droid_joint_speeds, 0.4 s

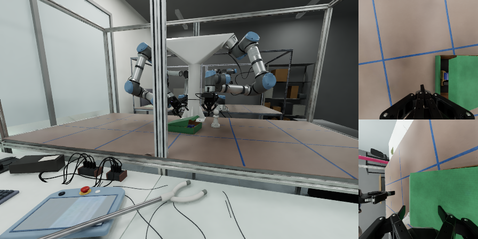R joints 32 -56 82 -27 113 -264, 452 1 133, 13 69 -71, -12 -70 -71, 88. L joints -42 -125 -99 -85 -118 -49, 492 201 145, 0 0 -100, -18 -98 0, 0. Camera 1688 256 341, -95 -23 -20, -24 97 0

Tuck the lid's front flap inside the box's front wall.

[0.01, -0.11, 0.05, 0.06, 0.01, 0.00, 0.00, 0.00, 0.00, 0.00, 0.00, 0.00, 0.00, 1.00]
